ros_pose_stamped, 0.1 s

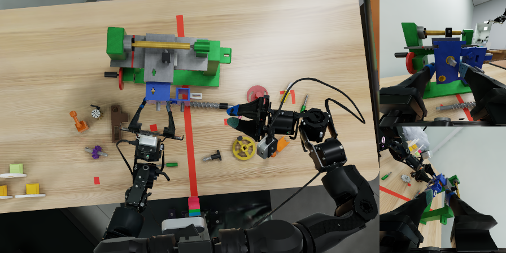R 288 -104 281, 21 97 -14, 56 0 83, 26. L 352 70 188, 93 -25 26, -26 -97 -3, 51. Camera 175 0 1470, 8 -1 -100, -9 -100 0
right_pose: {position: {x: 0.2884, y: -0.1035, z: 0.2814}, orientation: {x: -0.289, y: -0.697, z: -0.645, w: 0.120}}
right_gripper: {position: 0.0257}
left_pose: {position: {x: 0.3521, y: 0.0704, z: 0.1884}, orientation: {x: 0.601, y: -0.092, z: 0.789, w: 0.092}}
left_gripper: {position: 0.0513}

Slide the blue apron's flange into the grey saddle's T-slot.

right_pose: {position: {x: 0.2884, y: -0.1035, z: 0.2815}, orientation: {x: -0.290, y: -0.697, z: -0.644, w: 0.121}}
right_gripper: {position: 0.0271}
left_pose: {position: {x: 0.3539, y: 0.0696, z: 0.1885}, orientation: {x: 0.602, y: -0.088, z: 0.788, w: 0.094}}
left_gripper: {position: 0.0109}
